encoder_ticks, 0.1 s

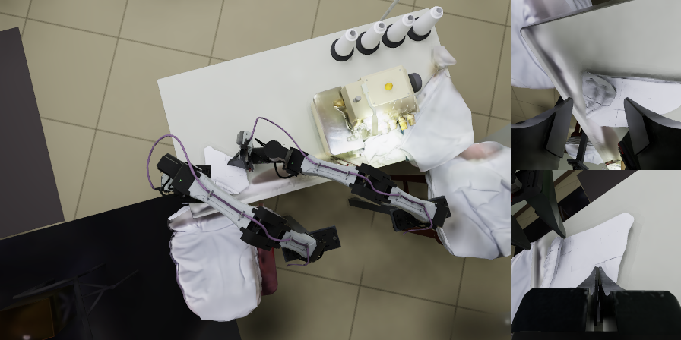R joints 53 160 123 26 -23 22, 360 411 26, 22 96 -18, 85 -28 -44, 0. L joints 44 132 115 -73 -11 -34, 297 509 56, -11 14 -98, 97 -21 -14, 70. Camera 263 350 1072, 5 -2 -100, -26 -97 0
2656,3872,3444,2344,1789,2303,0,2545,3546,3360,1222,1927,1664,70

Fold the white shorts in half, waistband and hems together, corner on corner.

2656,3872,3444,2345,1789,2304,0,2531,3485,3224,1345,1877,1663,70
